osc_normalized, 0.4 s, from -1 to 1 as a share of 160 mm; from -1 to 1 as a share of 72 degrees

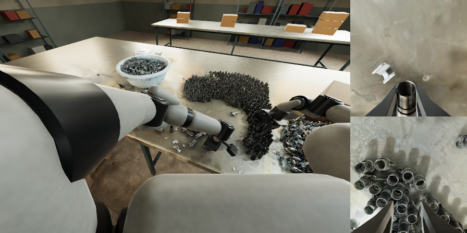R 437 -359 131, -9 31 -95, 96 27 0, 28. L 402 -124 21, 7 11 -99, -80 60 1, 18. Base. Camera 61 61 610, 70 0 -71, 0 -100 0

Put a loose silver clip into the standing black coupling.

[0.083, 0.523, -0.066, -0.118, -0.032, 0.215, 0.34, 0.180, 0.205, 0.406, -0.297, 0.152, 0.167, 1.00, 0.001, 0.000, 0.000]
